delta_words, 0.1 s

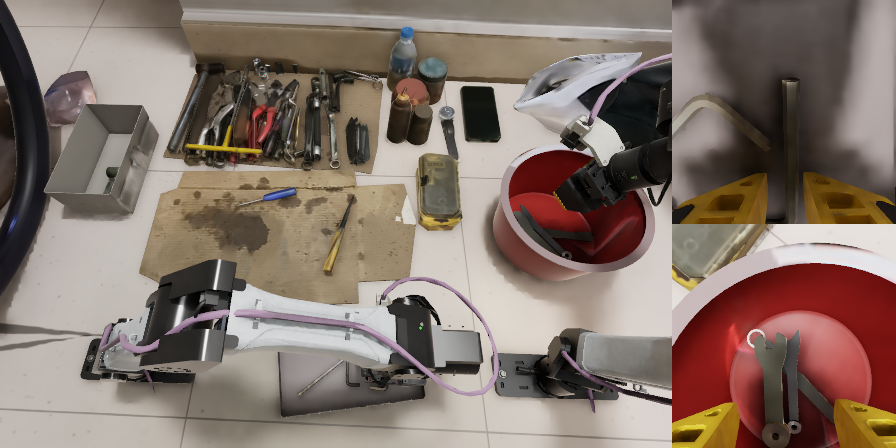R 379 547 348, -26 91 33, 78 0 62, 49. L 71 704 84, -1 100 0, 100 1 -9, 18. Camera 722, -2 89 46, 100 2 0

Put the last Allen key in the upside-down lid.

R right 0 open 1 L right 3 up 48 tipright 1 open 1
